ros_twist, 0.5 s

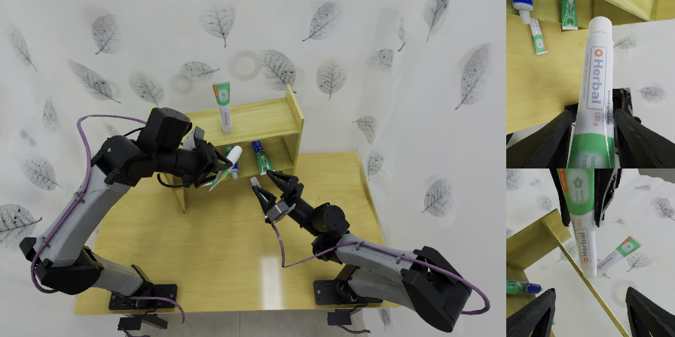R 207 -62 340, 51 76 40, 21 -56 80, 59. L 213 37 394, 28 -69 -67, 16 -65 74, 38. Camera -183 -42 959, 57 1 -82, -2 -100 -2

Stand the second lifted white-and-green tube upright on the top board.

right_twist: {linear: {x: -0.001, y: 0.000, z: 0.000}, angular: {x: 0.00, y: -0.01, z: 0.00}}
right_gripper: {position: 0.060}
left_twist: {linear: {x: -0.003, y: -0.020, z: -0.021}, angular: {x: -0.05, y: 0.12, z: -0.01}}
left_gripper: {position: 0.027}
